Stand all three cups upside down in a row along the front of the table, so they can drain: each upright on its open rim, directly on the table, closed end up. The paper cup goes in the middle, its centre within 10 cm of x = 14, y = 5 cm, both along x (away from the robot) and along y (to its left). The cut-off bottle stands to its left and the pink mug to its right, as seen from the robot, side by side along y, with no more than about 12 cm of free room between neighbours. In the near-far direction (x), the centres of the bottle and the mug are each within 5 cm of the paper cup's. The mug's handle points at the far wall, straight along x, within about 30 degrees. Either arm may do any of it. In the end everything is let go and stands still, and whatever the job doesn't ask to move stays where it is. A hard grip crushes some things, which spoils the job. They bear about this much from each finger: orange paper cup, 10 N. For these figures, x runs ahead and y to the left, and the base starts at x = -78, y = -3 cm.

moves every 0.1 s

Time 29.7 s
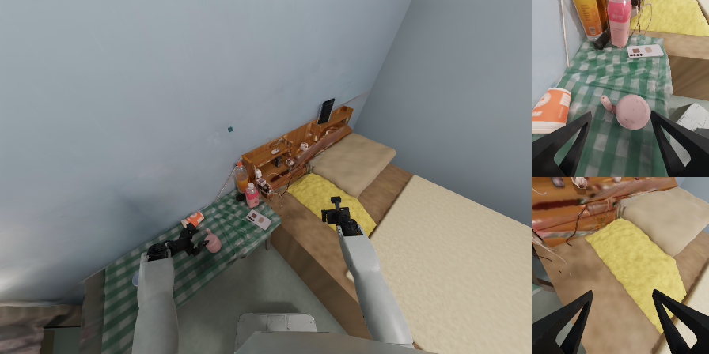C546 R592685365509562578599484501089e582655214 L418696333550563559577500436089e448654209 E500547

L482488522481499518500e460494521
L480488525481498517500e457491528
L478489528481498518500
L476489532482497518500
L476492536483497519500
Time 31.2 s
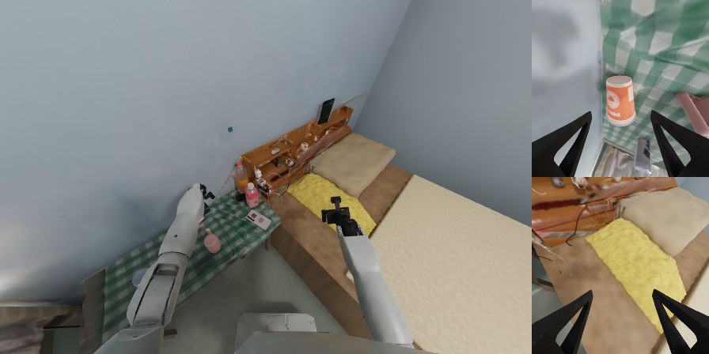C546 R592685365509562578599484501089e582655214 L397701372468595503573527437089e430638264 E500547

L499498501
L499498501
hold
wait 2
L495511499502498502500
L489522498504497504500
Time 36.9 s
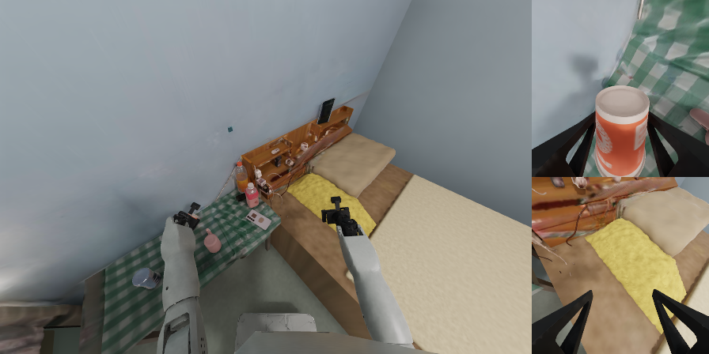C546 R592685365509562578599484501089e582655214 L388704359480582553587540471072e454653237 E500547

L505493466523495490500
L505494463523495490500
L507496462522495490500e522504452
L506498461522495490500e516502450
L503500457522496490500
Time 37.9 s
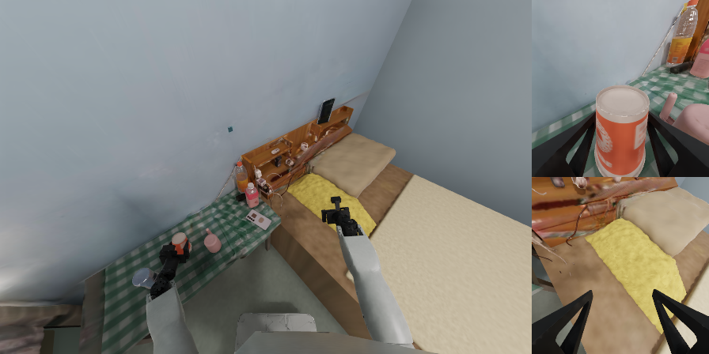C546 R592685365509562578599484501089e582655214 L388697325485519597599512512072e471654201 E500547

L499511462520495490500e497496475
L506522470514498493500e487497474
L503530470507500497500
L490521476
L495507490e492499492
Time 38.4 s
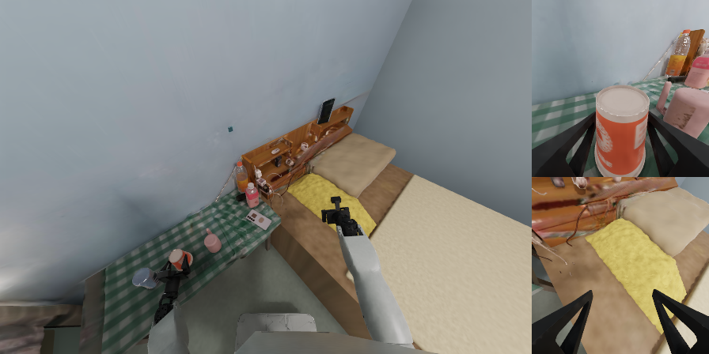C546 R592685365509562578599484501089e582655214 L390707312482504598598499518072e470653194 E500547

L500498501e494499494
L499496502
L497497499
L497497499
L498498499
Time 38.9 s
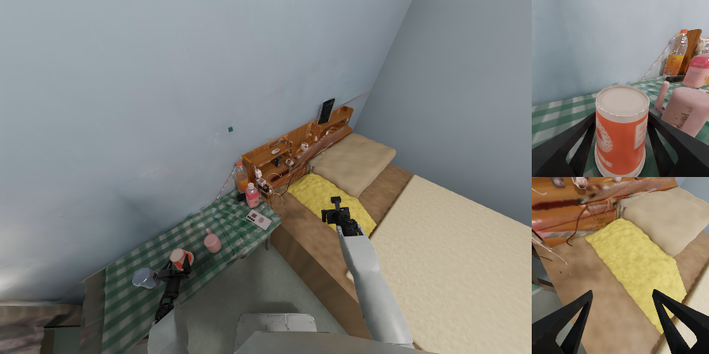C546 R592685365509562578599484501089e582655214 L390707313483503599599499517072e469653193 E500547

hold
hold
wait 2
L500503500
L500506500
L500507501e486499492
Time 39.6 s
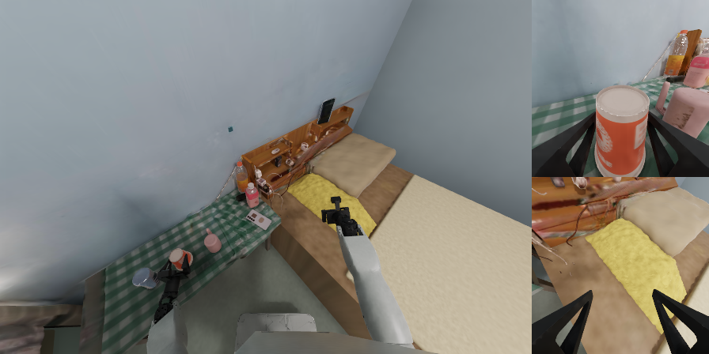C546 R592685365509562578599484501089e582655214 L390707313483503599599500517072e468653193 E500547

L500510500e483498489
L501509500
L495507495
L499508496
L501506498e488498491
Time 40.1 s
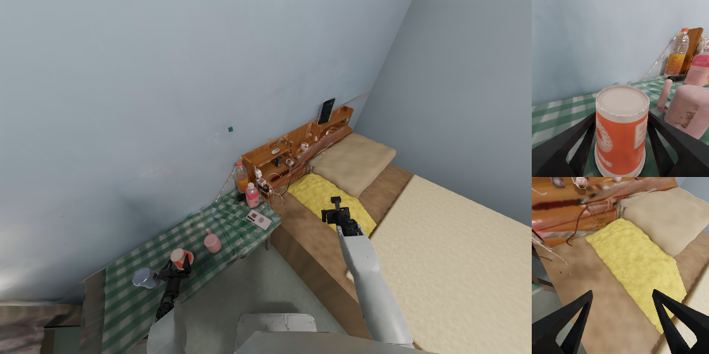C546 R592685365509562578599484501089e582655214 L389709314483502598598500517072e463653192 E500547

L501506498e485497489
L501505497
L496504495499499501518
L500504497499500500518
L501503499499500500511e493498495
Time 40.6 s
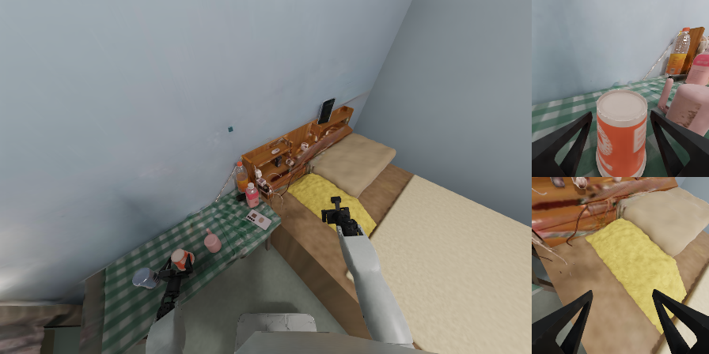C546 R592685365509562578599484501089e582655214 L389710314482502598598500518088e459652189 E500547

L501503498e493498495
L501503497
L499502497
L501502500
L502501500
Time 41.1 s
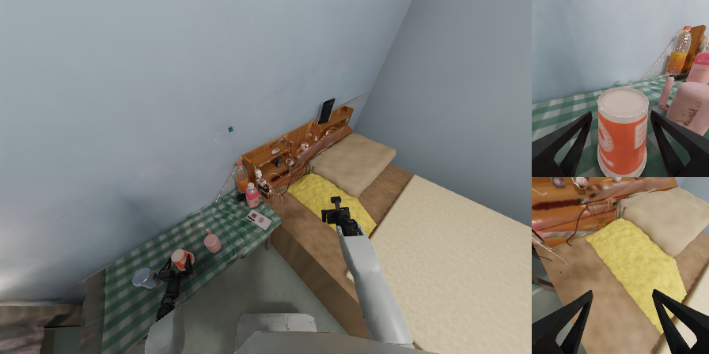C546 R592685365509562578599484501089e582655214 L389710313482503598598500518089e458652188 E500547

hold
hold
hold
hold
L502494490
L504489479
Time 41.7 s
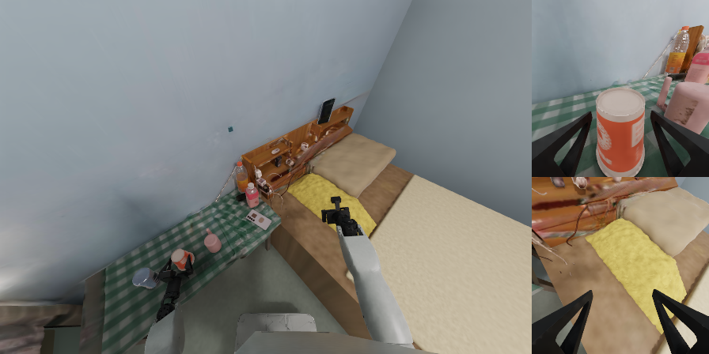C546 R592685365509562578599484501089e582655214 L390709312483502599599501517089e458651185 E500547

L506484467
L507485460e503484456
L508485460e499481454
L508485461
L503484466
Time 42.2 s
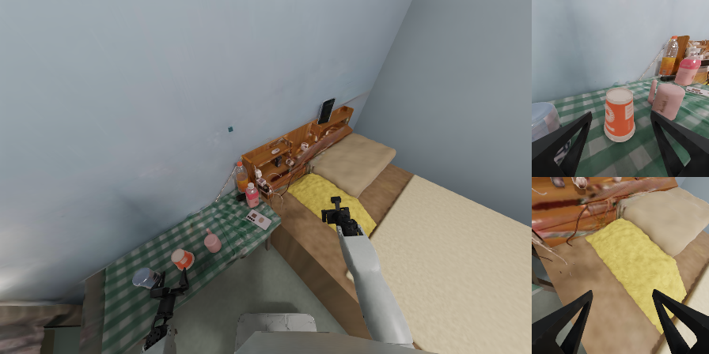C546 R592685365509562578599484501089e582655214 L393701295483503599599501517089e460644168 E500547

L503485471
L504493483e496489480
L504498494e493494489
hold
L497498500
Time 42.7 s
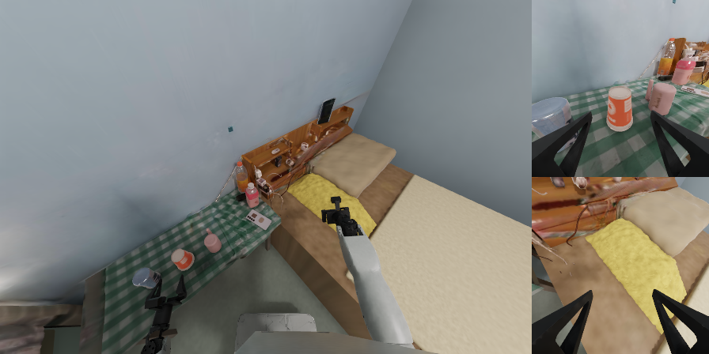C546 R592685365509562578599484501089e582655214 L394699288483504598599500517089e460640160 E500547

L498498501
hold
hold
hold
hold
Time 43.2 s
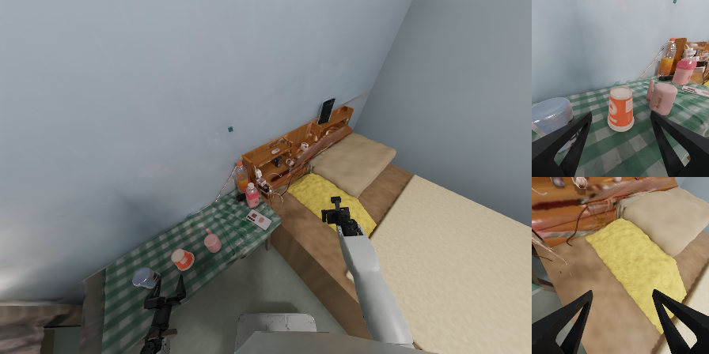C546 R592685365509562578599484501089e582655214 L394699288483504598598500517089e459640160 E500547

hold
hold
hold
hold
hold
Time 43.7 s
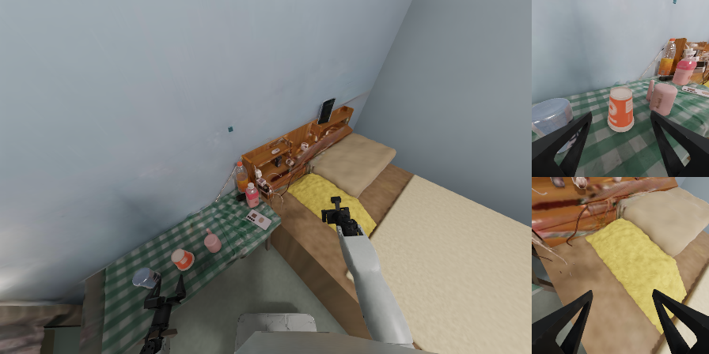C546 R592685365509562578599484501089e582655214 L394698289483504598598500517089e459640160 E500547

hold
hold
hold
hold
hold
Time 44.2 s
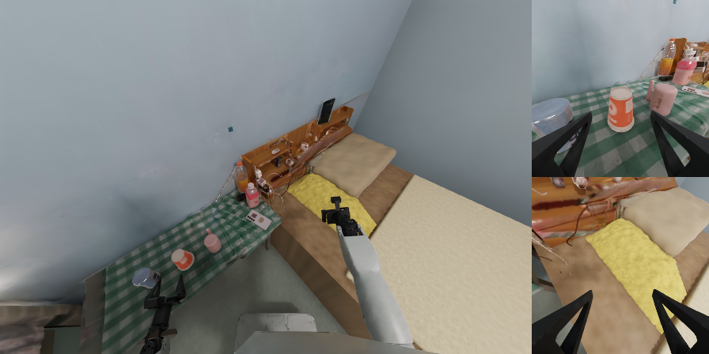C546 R592685365509562578599484501089e582655214 L394698289483504598598500517089e459640160 E500547

done
